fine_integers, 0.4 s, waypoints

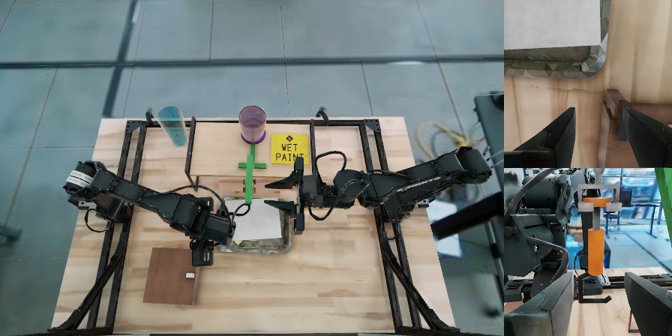R -42 -42 329, 6 100 -1, 100 -6 1, 36. L -107 132 144, 2 -9 -100, -100 -5 -1, 34. Camera -300 -7 1038, 42 1 -91, 0 -100 -1
-4178,-4228,32861,-12564,-11980,-12486,3572,-10660,13222,14396,22310,-21299,1160,3397

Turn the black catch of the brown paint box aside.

-4147,-4151,32868,-12648,-11949,-12461,3642,-14124,15797,11402,21788,-22623,239,3520
